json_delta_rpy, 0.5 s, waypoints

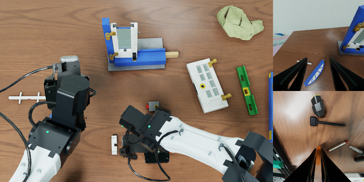R 159 -20 37, -5 -2 -100, 100 3 -5, 10. L 326 224 210, 82 27 -51, 17 -96 -22, 55. Camera 34 36 901, 34 0 -94, 0 -100 0

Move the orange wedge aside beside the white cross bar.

{"right": {"position": {"x": -9.1, "y": -4.4, "z": 1.3}, "rotation": {"roll": 0.3, "pitch": -2.5, "yaw": 3.2}, "grip": 0.00}, "left": {"position": {"x": 0.0, "y": -0.1, "z": -0.1}, "rotation": {"roll": 0.0, "pitch": 0.0, "yaw": -0.1}, "grip": 0.59}}
